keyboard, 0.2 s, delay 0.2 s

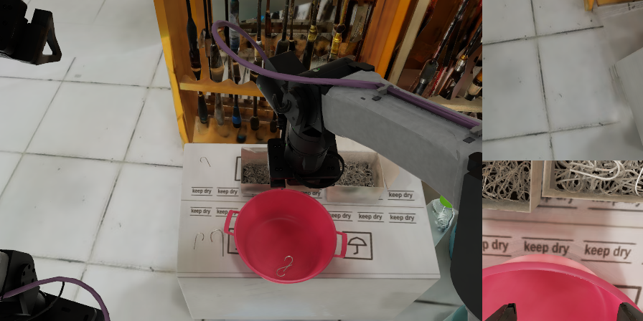R 90 569 361, 0 99 14, 100 0 3, 44. L -298 364 447, 11 88 47, 97 2 -25, 90. Camera 676, 0 82 58, 100 0 0

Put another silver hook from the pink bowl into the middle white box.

R> a8 f27 s25 k3 q3
